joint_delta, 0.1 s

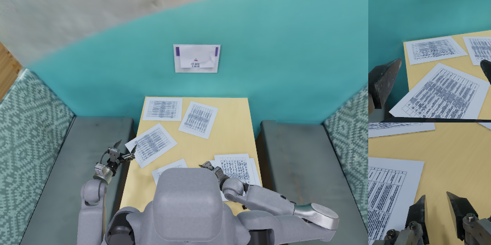R joints -41 24 -28 137 63 -29 28, 367 -47 67, 58 52 -63, 68 -74 2, 26. L joints 96 -60 -72 -136 -41 31 24, 422 328 245, 94 -27 -22, -28 -96 -3, 88. Camera -83 -5 1198, 56 4 -83, 4 -100 -2

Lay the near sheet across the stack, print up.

R502614490480524458616501
